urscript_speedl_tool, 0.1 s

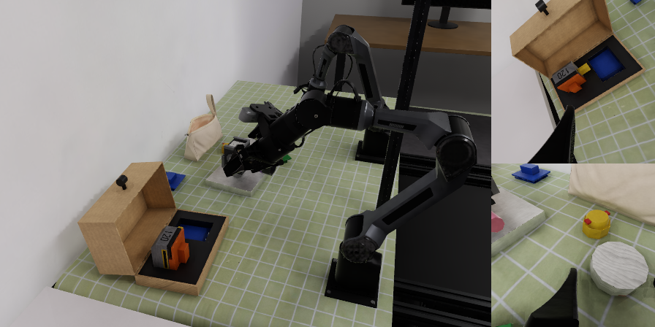R 31 719 1339, -84 50 -20, -22 1 97, 79. L -8 492 795, -67 70 24, 62 34 71, 81. Camera 745, 0 52 86, 100 0 0

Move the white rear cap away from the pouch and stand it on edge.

speedl(in_tool([0.000, 0.000, 0.028, 0.00, 0.00, 0.00]), a=5) # right
rq_move(52) # right
speedl(in_tool([0.000, 0.000, 0.000, 0.00, 0.00, 0.00]), a=5) # left
rq_move(48) # left
